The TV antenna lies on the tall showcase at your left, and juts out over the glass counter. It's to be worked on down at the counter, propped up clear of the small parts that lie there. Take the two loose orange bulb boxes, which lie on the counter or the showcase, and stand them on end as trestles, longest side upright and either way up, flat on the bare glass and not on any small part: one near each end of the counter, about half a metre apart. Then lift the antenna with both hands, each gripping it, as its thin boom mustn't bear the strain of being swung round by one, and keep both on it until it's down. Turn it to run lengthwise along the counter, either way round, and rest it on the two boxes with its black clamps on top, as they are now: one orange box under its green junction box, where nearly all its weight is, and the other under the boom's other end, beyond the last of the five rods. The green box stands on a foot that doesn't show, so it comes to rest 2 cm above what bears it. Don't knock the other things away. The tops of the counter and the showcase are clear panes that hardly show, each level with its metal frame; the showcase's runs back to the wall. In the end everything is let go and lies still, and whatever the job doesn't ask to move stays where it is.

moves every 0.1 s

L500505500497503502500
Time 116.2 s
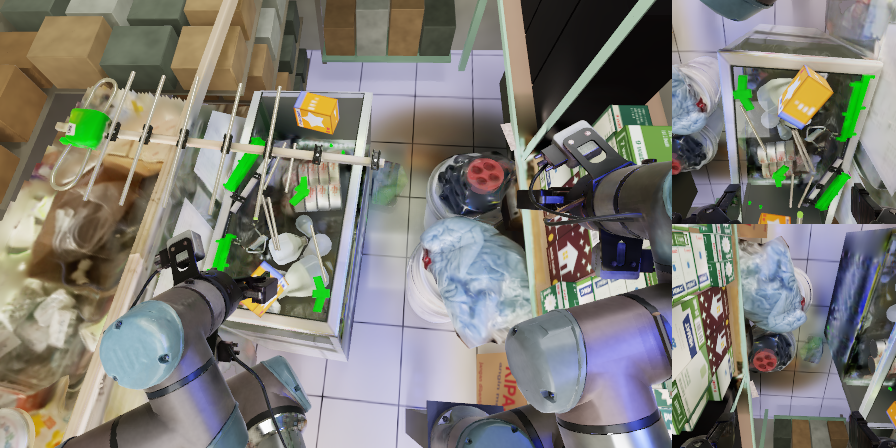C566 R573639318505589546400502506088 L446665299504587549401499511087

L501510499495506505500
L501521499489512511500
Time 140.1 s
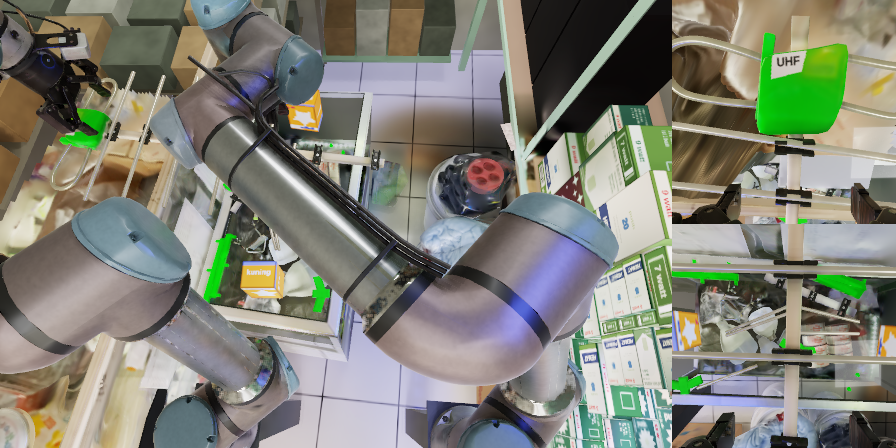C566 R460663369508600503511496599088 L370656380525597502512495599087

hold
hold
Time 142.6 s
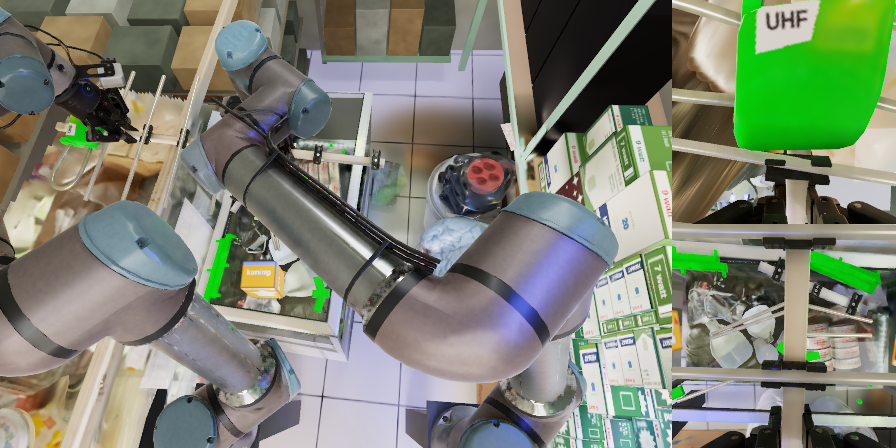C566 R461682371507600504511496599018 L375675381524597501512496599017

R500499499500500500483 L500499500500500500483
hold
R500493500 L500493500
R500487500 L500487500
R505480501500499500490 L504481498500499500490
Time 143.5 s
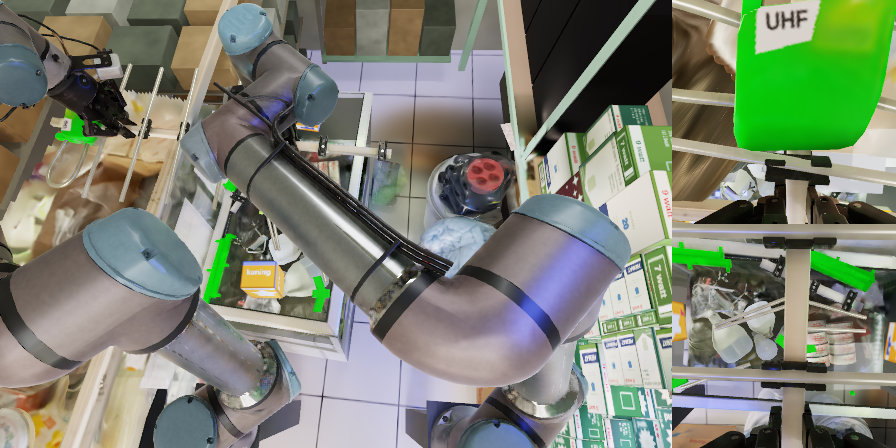C566 R466675371507600504507496600017 L379667379524597502508496600017

R553478514500487499490 L551482474500487499490
R560483517500485499490 L559487469500485499490
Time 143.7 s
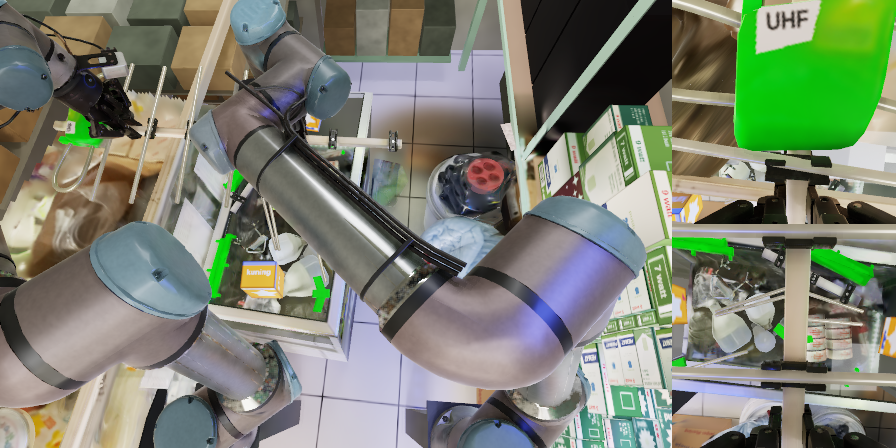C566 R472672373507600504502496600017 L385665376524597504503496600017

R564487518500483500490 L564491466500483499490
R565492519500482500490 L568496464500482499490
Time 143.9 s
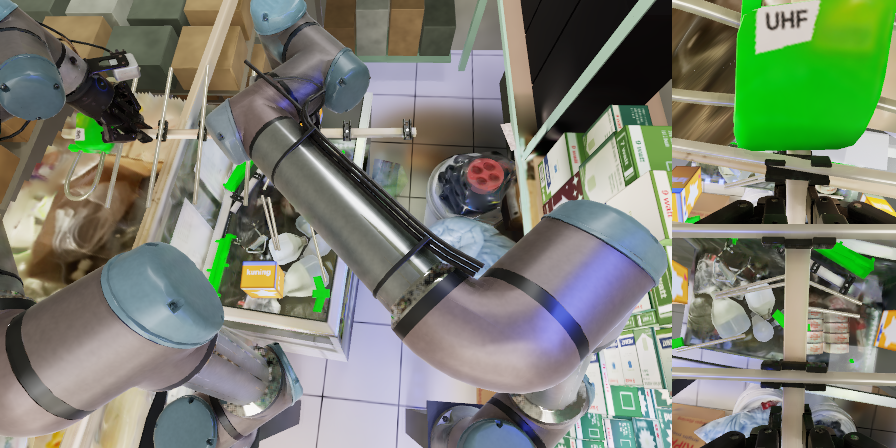C566 R479671375507600504495496600017 L392663372524597505496496600017

R565495520500481500490 L570499463500481499490
R563498521501480499490 L571502462500480499490
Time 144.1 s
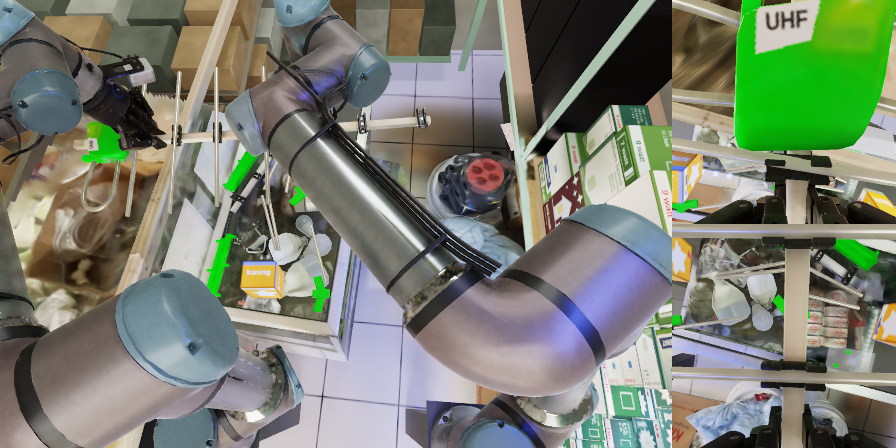C566 R487670378507600505487496599017 L401663368524597507488496599017

R561500522501480499490 L571504462500480499490
R556503525501479499490 L570507462500479499490
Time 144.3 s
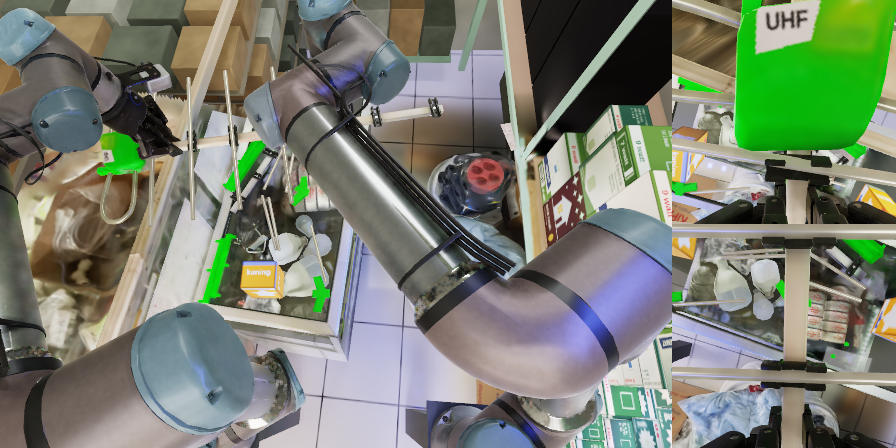C566 R494670380507600506479496598017 L409663363524597509480496598017

R552505528500478499490 L570509462500478499490
R545508533500476499490 L568513463500476499490
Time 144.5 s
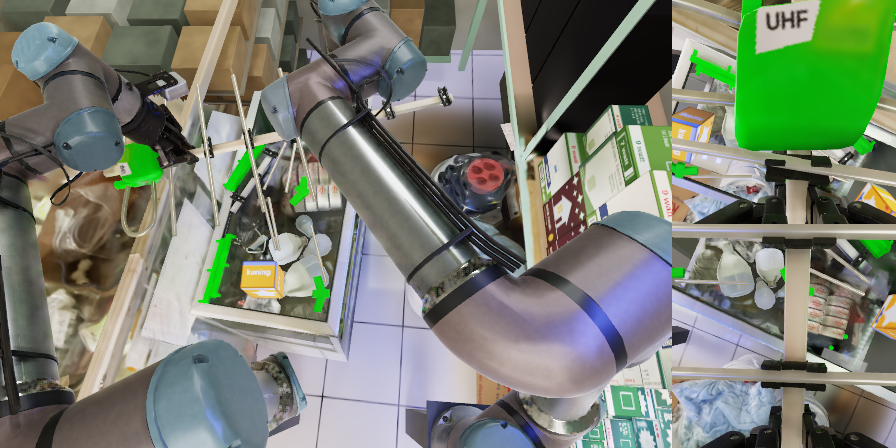C566 R501670383507600507470496595017 L418664359523597511471496596017

R539512537500475499490 L566516464500475499490
R527517543500472499490 L563521466501472499490
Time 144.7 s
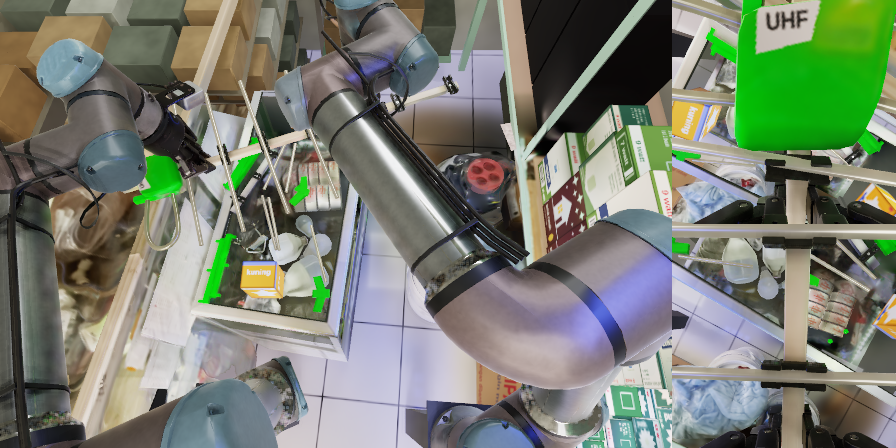C566 R506671387507600507460496592017 L426666354522597514461496592017

R518521548500470499490 L560526468501470499490
R500528555500467499490 L553533471501467499490
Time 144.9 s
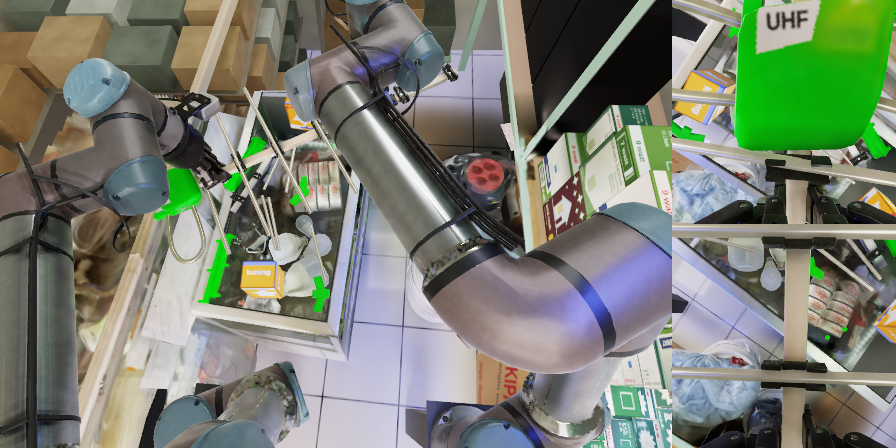C566 R509673391506599508452496588017 L432667351521597516453496588017

R486534560500465499490 L548539473500465498490
R466541562500463499490 L539545476500463498490
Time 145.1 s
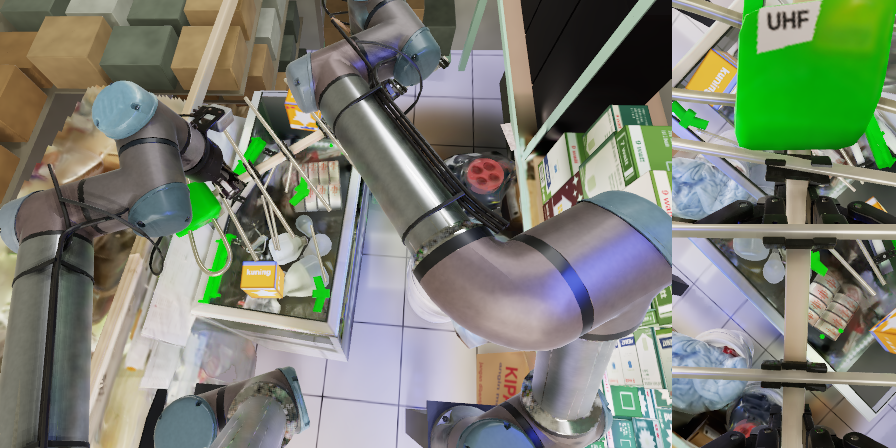C566 R508677400506599509438497578017 L439673347518596519438496578017

R450545562500461499490 L533549478500462498490
R432548557500460499490 L525552478501460498490
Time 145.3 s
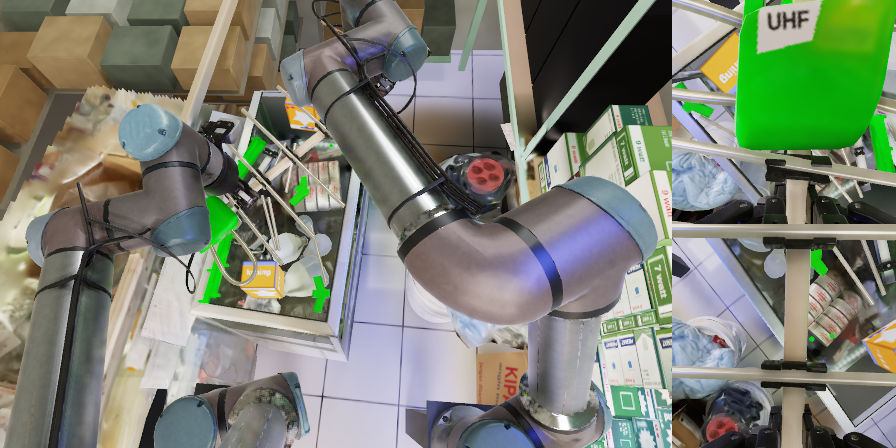C566 R503683407505599510426497567017 L443678344516596522426496568017

R418550552500459499490 L519553479501460498490
R405550542500460499490 L510552479501460498490
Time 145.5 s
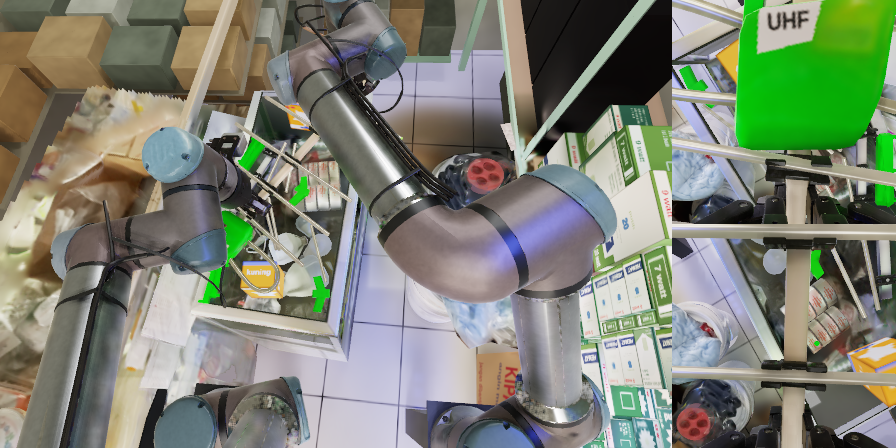C566 R494688414504599510416497554017 L446685342512596525416497554017

R395550534500461499490 L502551480500461498490
R401550524500466499490 L497550483500466498490
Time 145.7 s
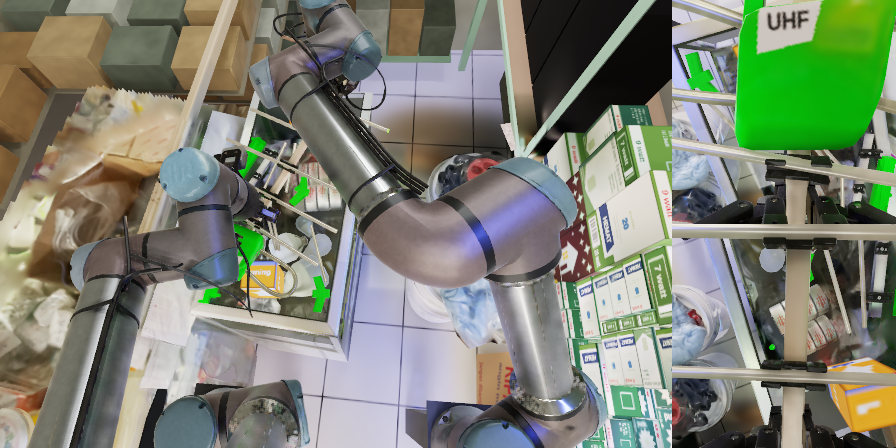C566 R482694418502599511408498539017 L446691339509596527408497540017

R410551515500471499490 L495550485500471499490
R431549509500479499490 L495549488500479499490
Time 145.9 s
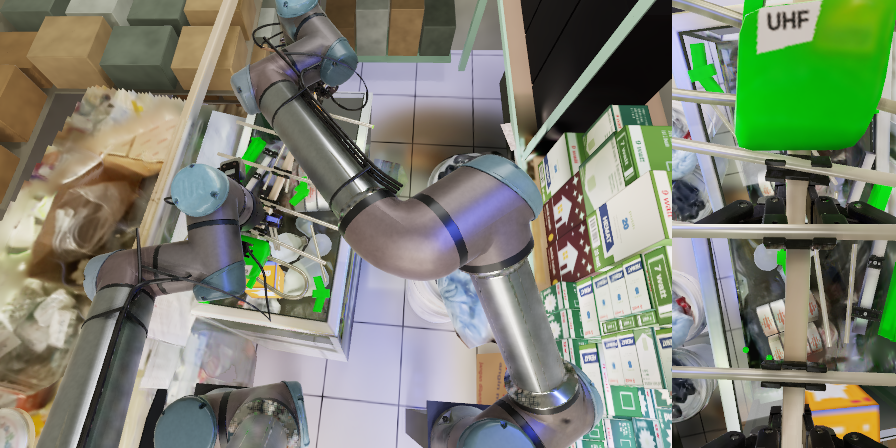C566 R471700421501599511404498527017 L446696338506596528404498528017

R450548504500485499490 L496547491500485500490
R468540502500491500490 L497540494500491500490
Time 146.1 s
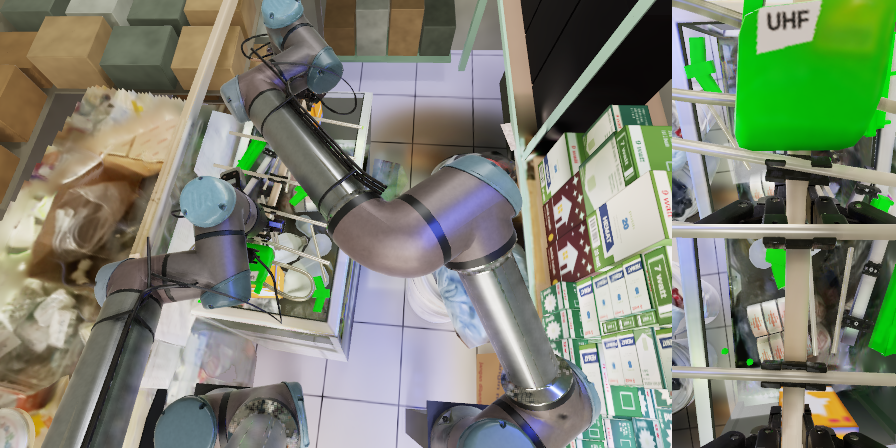C566 R464706421501599511402499520017 L445702336504596528402498521017

R481533501500495500490 L498534496500495500490
R490524501 L499525498
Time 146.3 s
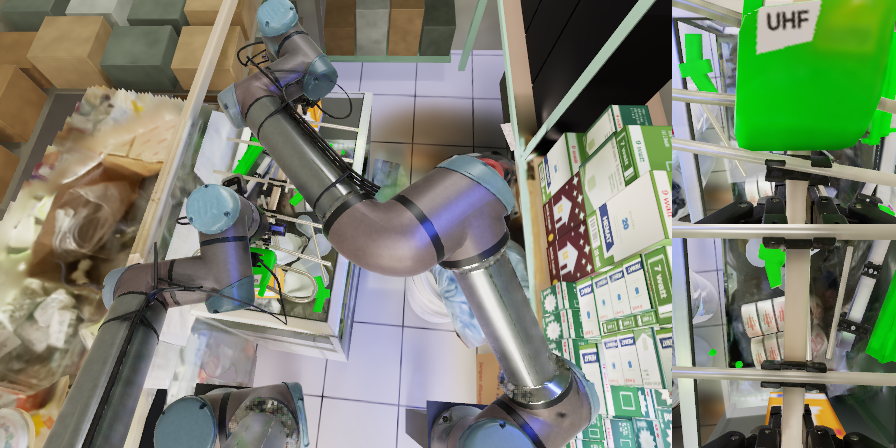C566 R462709421501599511402499518017 L445705336503596528402498518017

R495518500 L500519498
R497511500 L500513499
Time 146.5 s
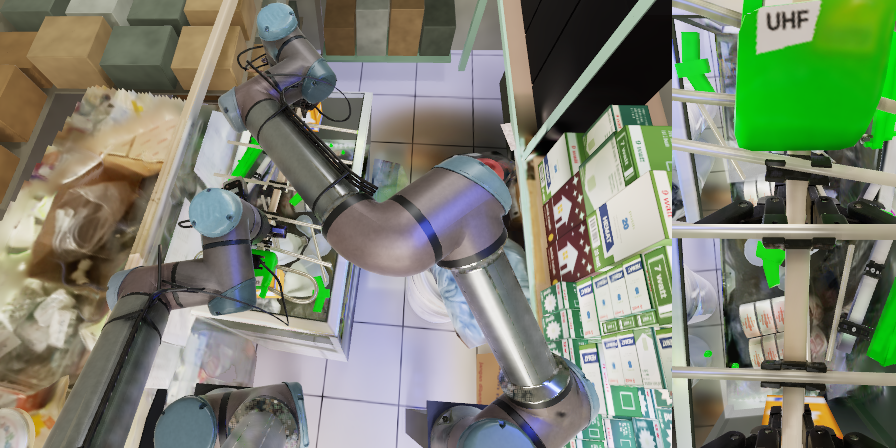C566 R461711421501599511402499517017 L445708336503596529402498518017

R498507500 L500508499
R498505500 L500505499
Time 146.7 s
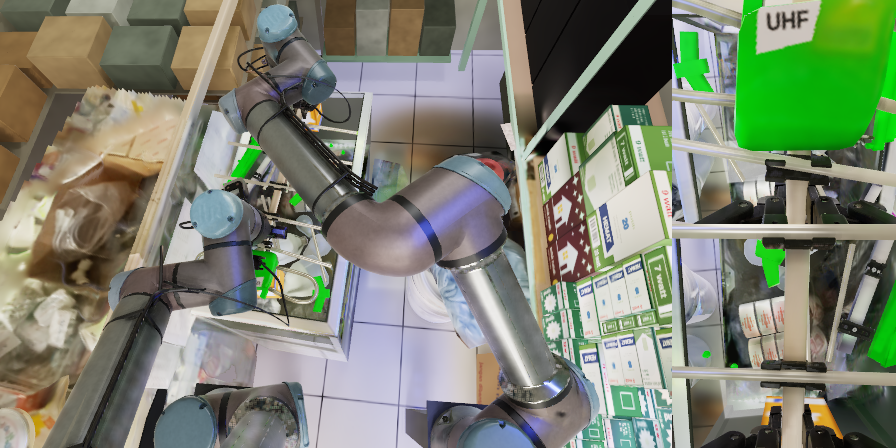C566 R461712421500599511401499517017 L445709336503596529402498518017

R499504500 L500504499
R499503500 L500503499
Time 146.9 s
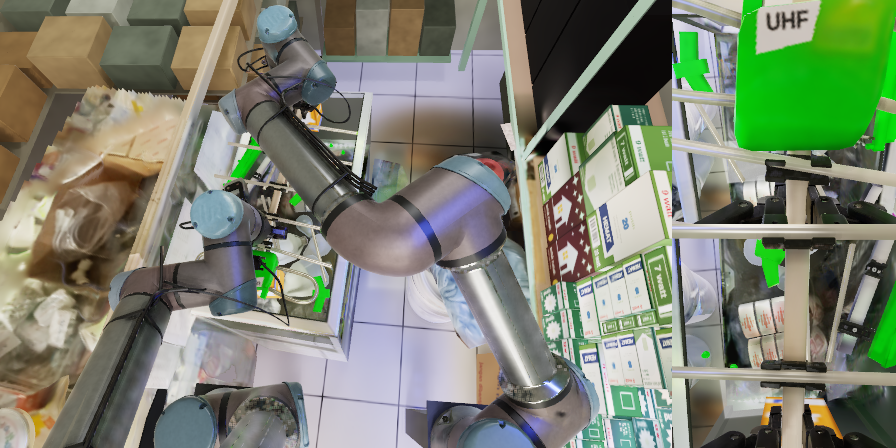C566 R461713421500599511401499517017 L445709336503596528402498517017

R499502501 L500503499
hold
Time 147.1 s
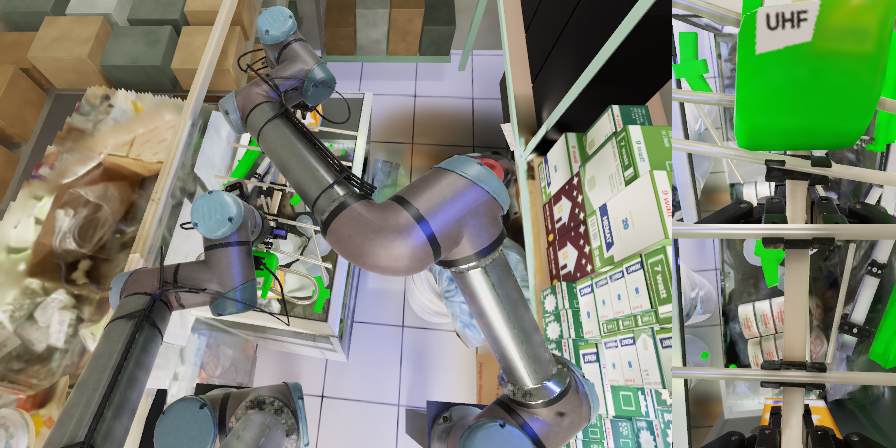C566 R461713421501599511401499517017 L445710336503596528402498517017

hold
hold
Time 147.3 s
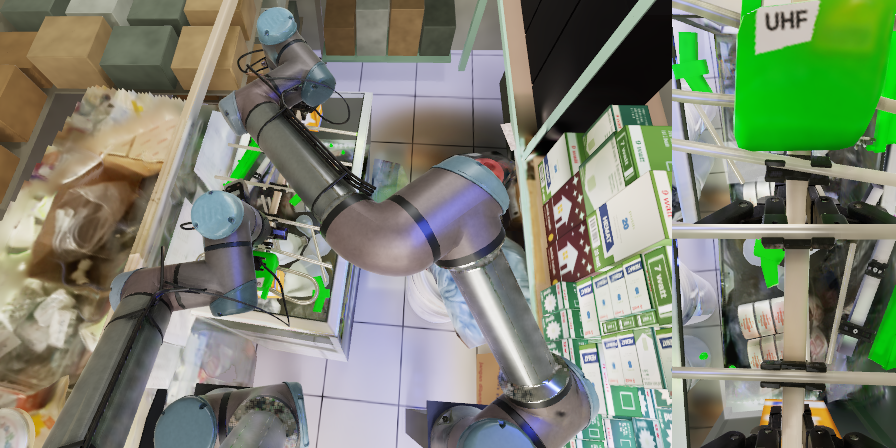C566 R461714421501599511401499517017 L445710336503596528402498517017

R500498501
R501498501
R501497501
R501498501
R501499501 L500501500
hold
R501500501 L500502500
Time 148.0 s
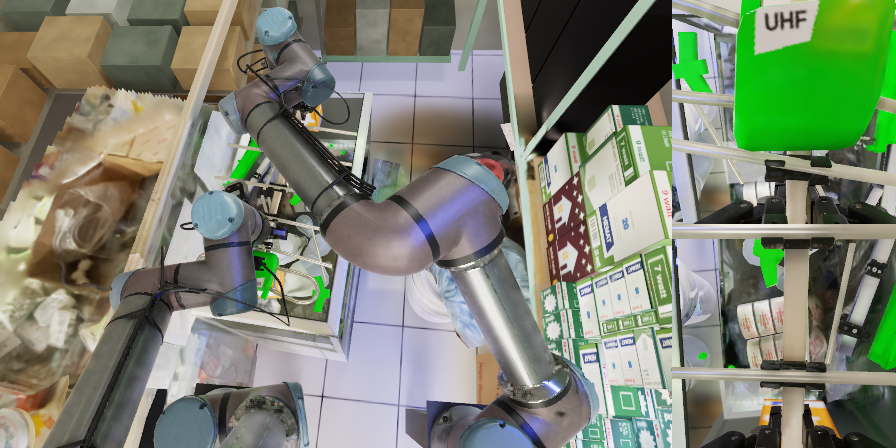C566 R460714421500599511401499517017 L445710336503596528402498517017

hold
hold
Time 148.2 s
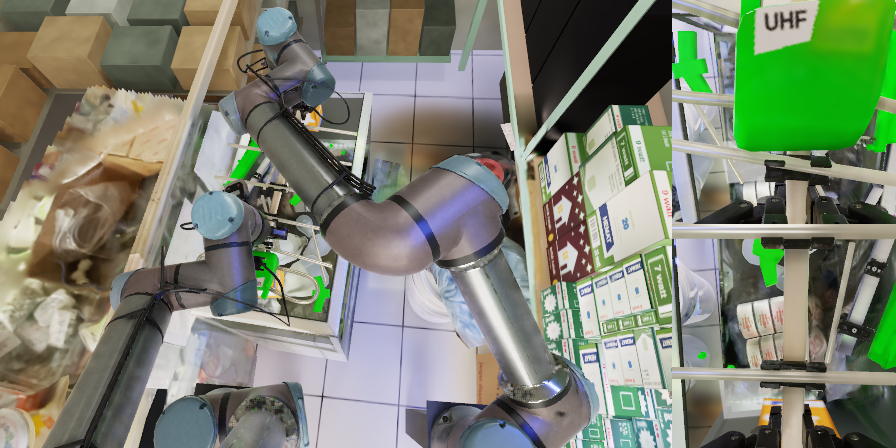C566 R460714421500599511401498517017 L445710336503596529402498517017

hold
hold
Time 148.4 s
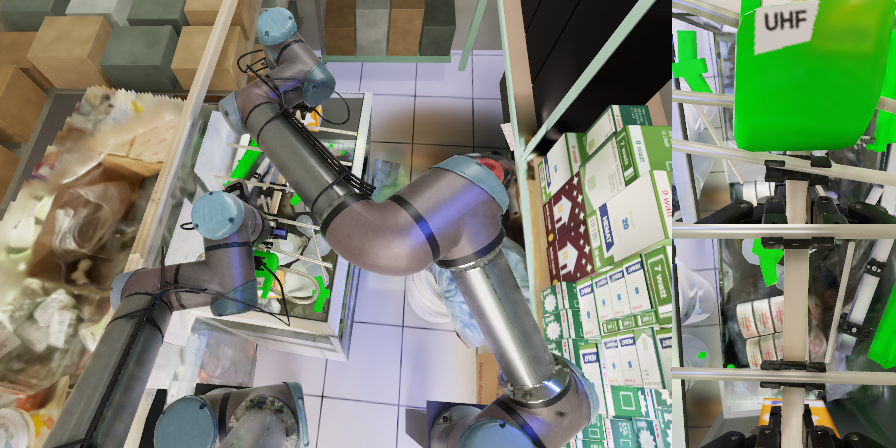C566 R460714421500599511401498517017 L445710336503596529402498517017

hold
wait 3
R501499499500500500536 L500501499499500500535
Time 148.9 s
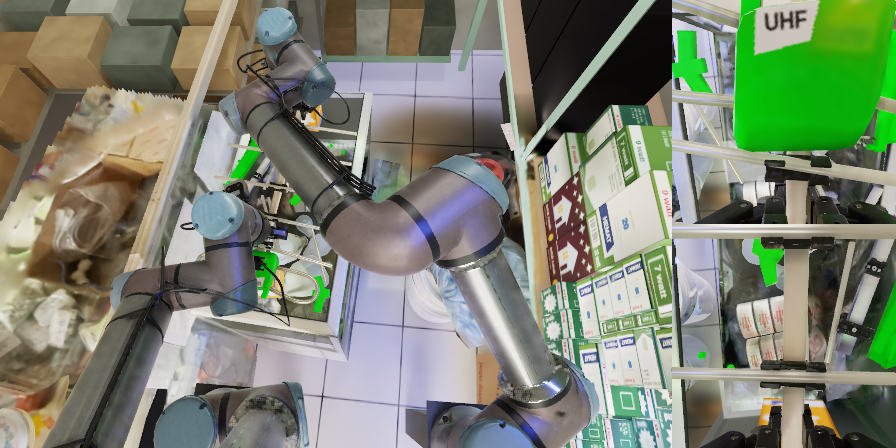C566 R460714422500599511401498517017 L445710336503596529402498517017

R501499499500500500535 L500501499499500500535
R501499499500500500536 L500501499499500500535
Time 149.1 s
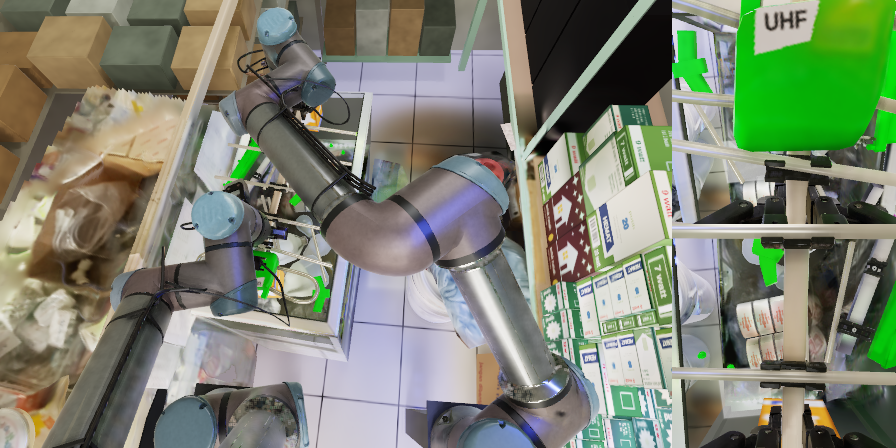C566 R460714421500599511401498517022 L445710336503596528402498517020

R501499499500500500535 L500500499499500500535
R501490499500500500533 L500492498500500500535
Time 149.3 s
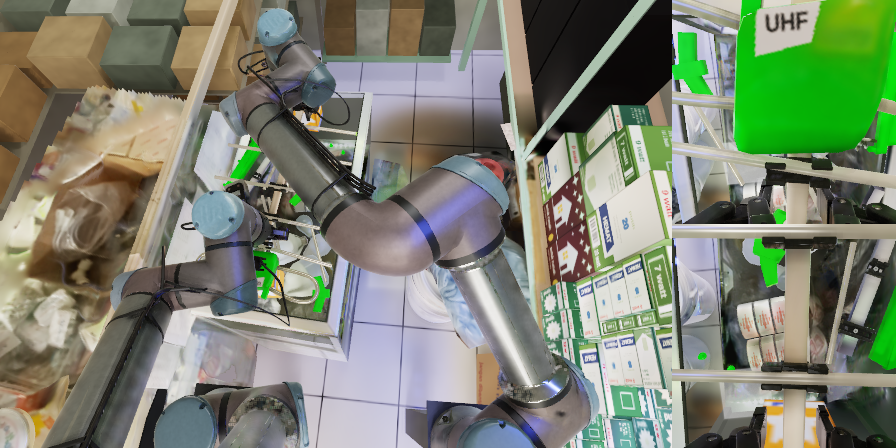C566 R460714421500599511401499517042 L445711336503596528402498517038

R501481498500500500517 L500484496500500500520
R503464495500500500520 L499467492500500500520
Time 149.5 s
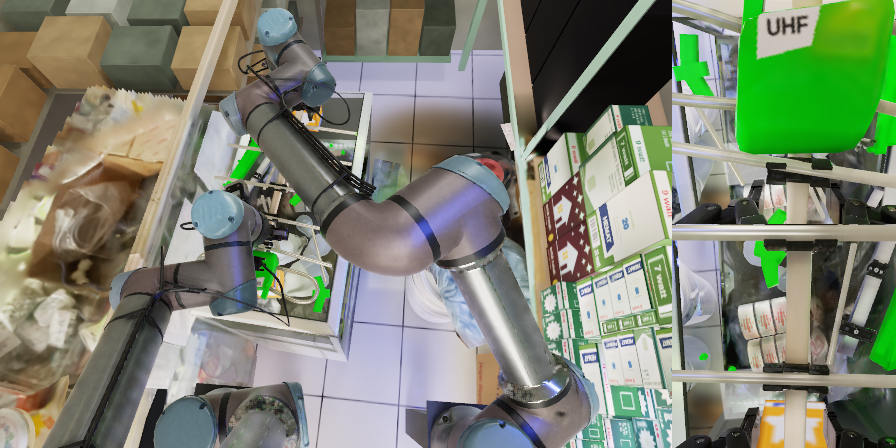C566 R461713421501599511401499517055 L445709335503596528402498517054

R505449492500500500520 L499454489501500500519
R509442489500500500526 L499446489501500500526
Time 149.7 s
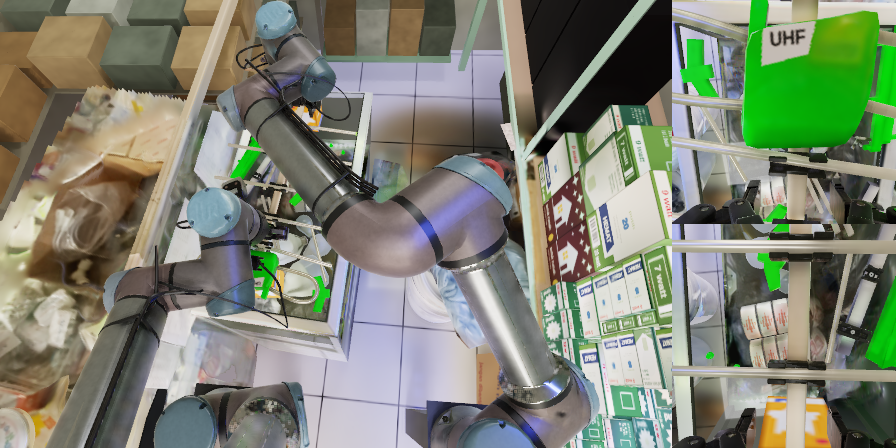C566 R461708420501599511401499517064 L445705334503596528402498518062

R512440486501500500525 L499443489501500500524
R513448487501500500518 L499450491500500500520
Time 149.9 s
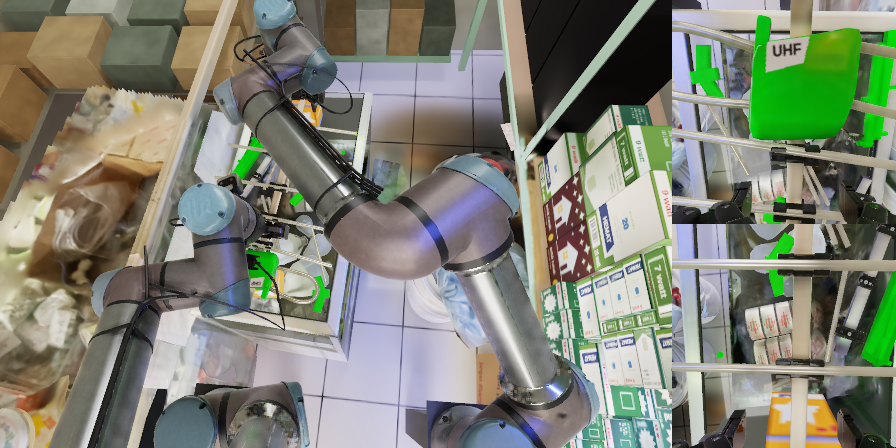C566 R462703419501599511401499517073 L445700333503596528402498518072

R513457488501500500515 L499458493500500500515
R510472491500500500507 L499471495500500500508
